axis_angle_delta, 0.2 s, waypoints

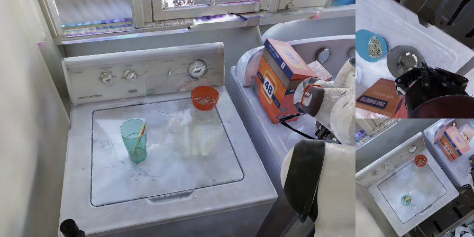R 526 -397 65, 8 -14 -99, -49 86 -16, 4. Camera 24 214 804, 67 -12 -73, -18 -98 0

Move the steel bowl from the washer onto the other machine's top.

position: 0.9 -1.1 -1.0; rotation: -0.72 -0.62 0.31 1.7; gripper: 0.0
